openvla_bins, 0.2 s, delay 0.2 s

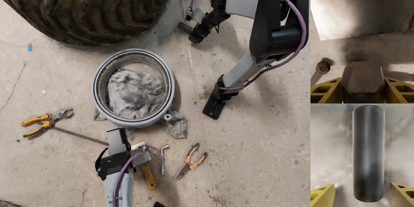R 182 -326 778, -37 3 93, 49 -84 22, 62. L -119 225 654, -15 30 94, 40 89 -22, 41. Camera 723, 0 -20 -98

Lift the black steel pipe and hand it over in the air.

127 127 130 128 128 128 168 128 129 129 128 128 128 0
